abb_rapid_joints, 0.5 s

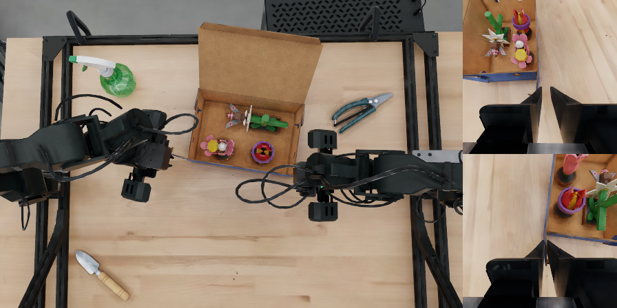R joints -5 82 43 -24 -1 -4, 21 -146 80, 1 44 -90, 100 -1 1, 3. L joints 19 77 42 -27 15 25, 54 157 103, -11 -52 -85, -98 19 1, 13. Camera -1 -3 847, 9 2 -100, 0 -100 -2
T_ROB_R: MoveAbsJ [-4.6,82.3,42.8,-24.5,-1.3,-3.6], vmax, fine, tool0;
T_ROB_R: g_MoveTo 2.6;
T_ROB_L: MoveAbsJ [18.7,77.1,41.9,-26.7,15.2,25.4], vmax, fine, tool0;
T_ROB_L: g_MoveTo 12.9;

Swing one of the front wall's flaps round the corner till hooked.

T_ROB_R: MoveAbsJ [-4.6,82.3,42.8,-24.4,-1.3,-3.6], vmax, fine, tool0;
T_ROB_R: g_MoveTo 0.0;
T_ROB_L: MoveAbsJ [23.5,81.0,37.5,-16.6,18.1,26.6], vmax, fine, tool0;
T_ROB_L: g_MoveTo 12.6;
